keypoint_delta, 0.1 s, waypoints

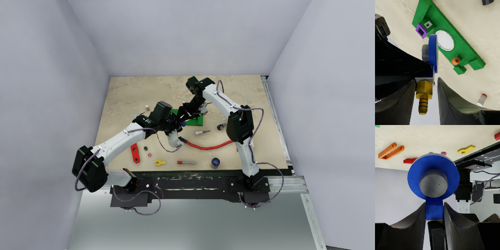R -49 800 471, -52 80 -30, 51 1 -86, 22. L -63 787 459, 53 76 36, -71 64 -29, 31. Camera 966, -1 88 48, 100 1 0

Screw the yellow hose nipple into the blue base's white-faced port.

R503505502513506493499506515 L489480491499503497505497499
